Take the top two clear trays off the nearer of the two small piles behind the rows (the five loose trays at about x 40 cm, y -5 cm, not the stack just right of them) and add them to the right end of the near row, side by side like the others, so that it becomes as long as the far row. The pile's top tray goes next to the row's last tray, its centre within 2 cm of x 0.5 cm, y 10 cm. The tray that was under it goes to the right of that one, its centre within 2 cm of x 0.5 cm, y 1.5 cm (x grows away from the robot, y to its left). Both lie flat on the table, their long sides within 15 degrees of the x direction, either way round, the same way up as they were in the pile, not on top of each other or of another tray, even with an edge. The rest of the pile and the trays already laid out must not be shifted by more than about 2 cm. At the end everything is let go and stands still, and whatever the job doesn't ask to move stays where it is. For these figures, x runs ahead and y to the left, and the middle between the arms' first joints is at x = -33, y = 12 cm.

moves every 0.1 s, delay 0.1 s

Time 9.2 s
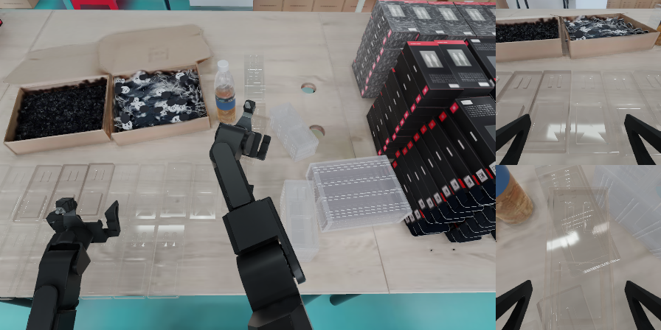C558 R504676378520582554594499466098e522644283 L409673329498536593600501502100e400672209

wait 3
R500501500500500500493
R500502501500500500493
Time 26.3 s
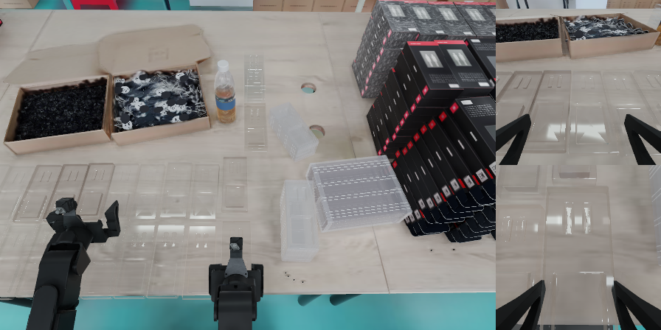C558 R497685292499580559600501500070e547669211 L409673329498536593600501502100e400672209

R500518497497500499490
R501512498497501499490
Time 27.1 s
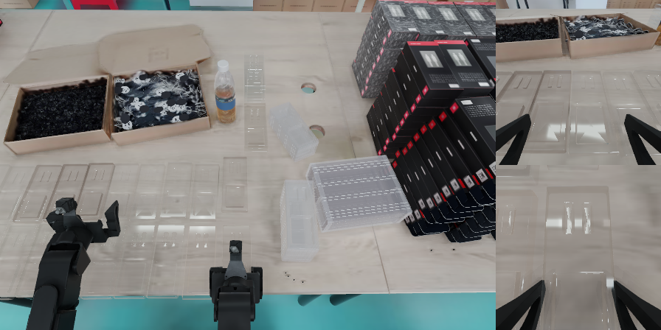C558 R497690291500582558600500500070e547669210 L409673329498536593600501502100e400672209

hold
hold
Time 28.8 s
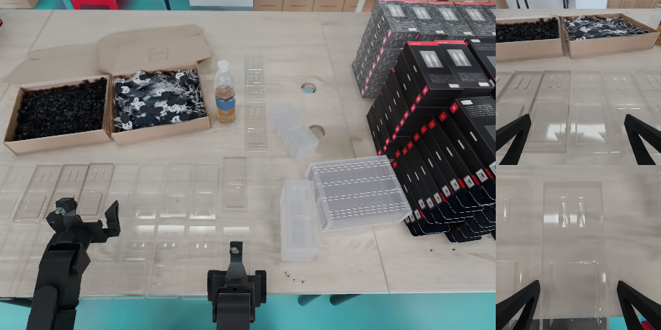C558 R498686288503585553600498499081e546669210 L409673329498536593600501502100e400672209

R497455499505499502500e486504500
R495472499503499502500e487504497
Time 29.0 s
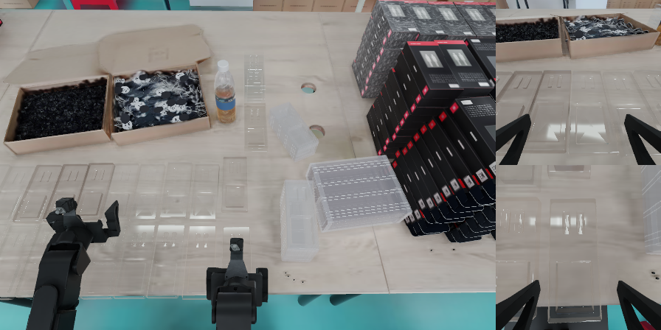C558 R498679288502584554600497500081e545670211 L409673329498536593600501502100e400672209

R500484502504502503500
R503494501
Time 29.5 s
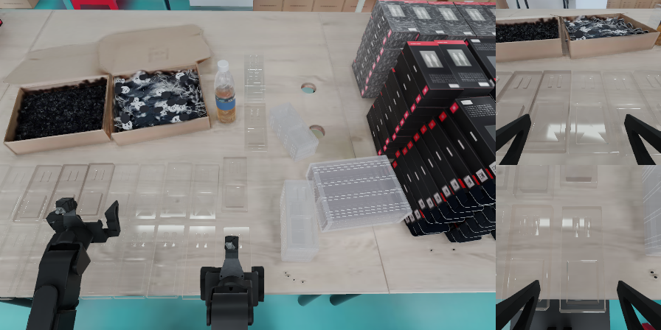C558 R496674287500583555600500501081e542671211 L409673329498536593600501502100e400672209

R503495501
R502497500
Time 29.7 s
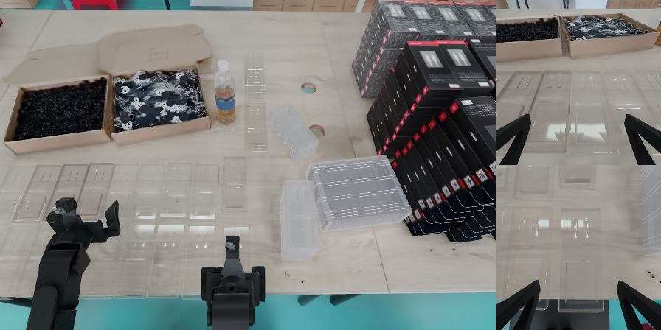C558 R496674287500583556600500501081e542670211 L409673329498536593600501502100e400672209

R501498501
hold
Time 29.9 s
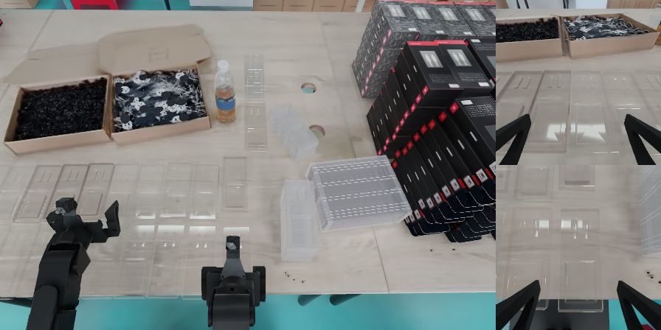C558 R496673287500582557600500501081e542670211 L409673329498536593600501502100e400672209

hold
hold
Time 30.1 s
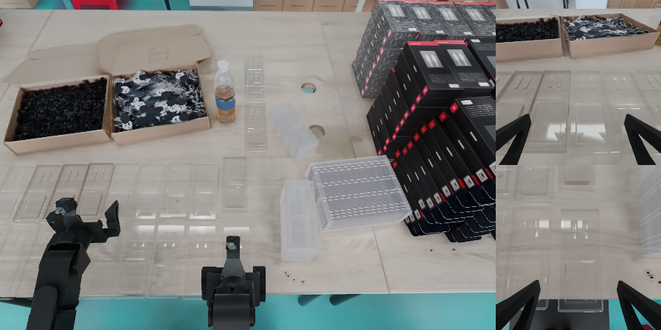C558 R496673288500582557600500501081e542670211 L409673329498536593600501502100e400672209

hold
hold
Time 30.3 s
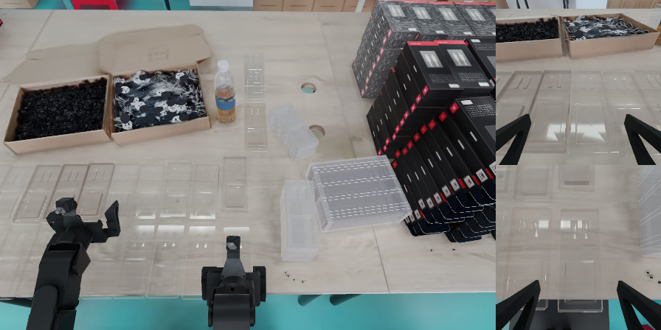C558 R497673288500582557600500500081e542670211 L409673329498536593600501502100e400672209

hold
hold
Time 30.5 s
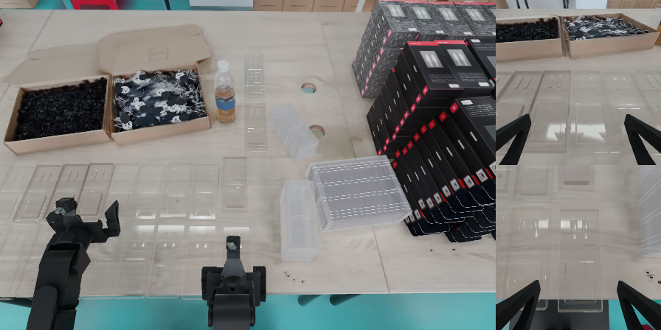C558 R497673288500582557600500500081e542670211 L409673329498536593600501502100e400672209

hold
hold
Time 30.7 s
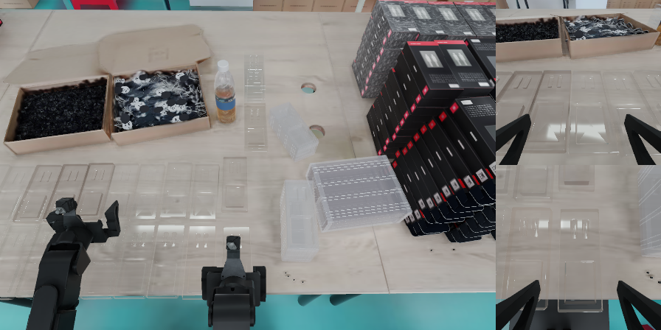C558 R497673288500582557600500500081e542670211 L409673329498536593600501502100e400672209

hold
hold
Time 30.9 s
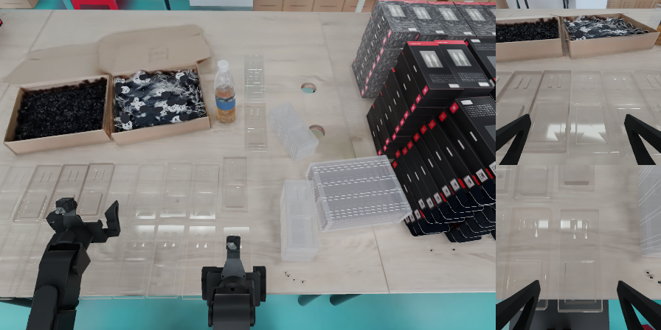C558 R497673288500582557600500500081e542670211 L409673329498536593600501502100e400672209

hold
hold
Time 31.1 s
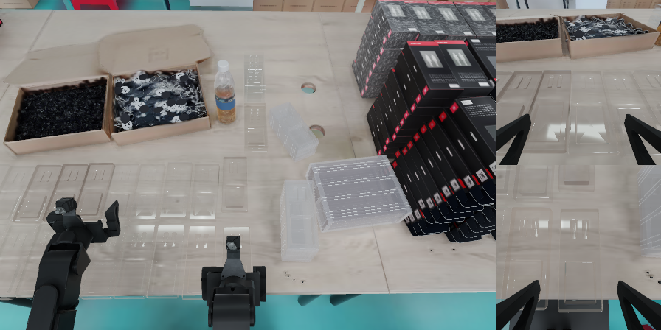C558 R497673288500582557600500500081e542670211 L409673329498536593600501502100e400672209

done
